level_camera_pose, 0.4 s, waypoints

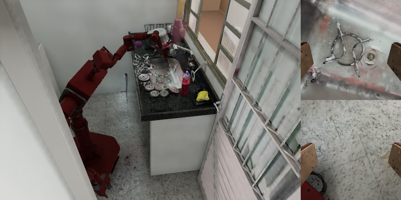R -324 1620 745, 30 95 -7, -23 0 -97, 74. L 141 1105 1857, 32 95 4, 47 -12 -87, 74. Base. Head 45 46. Camera 1161, 0 67 74, 100 0 0
R419905436530595493477500403074 L535776714532595504547488413074 B500500500 E500500

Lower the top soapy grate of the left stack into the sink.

done
